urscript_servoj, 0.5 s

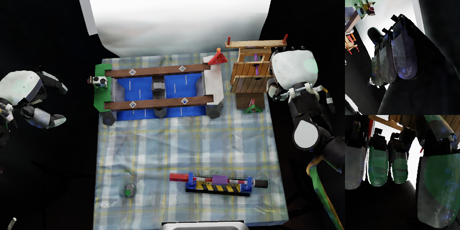R joints -27 -56 66 -121 -36 70, 560 -200 133, 32 62 -72, -94 12 -32, 0, tips 51 84 60, 57 59 70, 29 84 -6, 46 77 -14, 60 74 -27. L joints 34 -38 76 30 -22 -5, 488 322 167, 6 -75 -66, 100 1 8, 56, tips 22 -112 81, 27 -33 87, 19 -76 9, 36 -75 -1, 51 -74 -12. Camera 165 -7 924, 36 6 -93, 1 -100 -6
servoj([-0.4773, -0.9764, 1.1488, -2.1171, -0.6247, 1.2142]) # right
rq_move(255) # right
set_thumb([0.051, 0.084, 0.060]) # right
set_index([0.057, 0.059, 0.070]) # right
set_middle([0.029, 0.084, -0.006]) # right
set_ring([0.046, 0.077, -0.014]) # right
set_little([0.060, 0.074, -0.027]) # right
servoj([0.5911, -0.6675, 1.3230, 0.5282, -0.3926, -0.0902]) # left
rq_move(104) # left
set_thumb([0.022, -0.112, 0.081]) # left
set_index([0.027, -0.033, 0.087]) # left
set_middle([0.019, -0.076, 0.009]) # left
set_ring([0.036, -0.075, -0.001]) # left
set_little([0.051, -0.074, -0.012]) # left

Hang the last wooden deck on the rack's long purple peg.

servoj([-0.4594, -1.0057, 1.2013, -2.1242, -0.5890, 1.2064]) # right
set_thumb([0.051, 0.085, 0.060]) # right
set_index([0.057, 0.058, 0.070]) # right
rq_move(91) # left
set_thumb([0.022, -0.111, 0.081]) # left
